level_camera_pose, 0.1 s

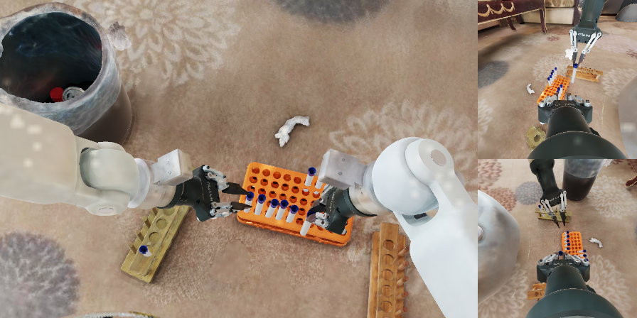R 123 976 297, -33 94 10, 29 0 96, 14. L 13 1007 336, 69 71 12, 16 1 -99, 24. Camera 1212, 0 92 38, 100 0 0
R531744324467594510529500596014 L503752334569571512516501401024

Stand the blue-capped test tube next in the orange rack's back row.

R527744331468594511530500595000 L505752339569571512517501401025
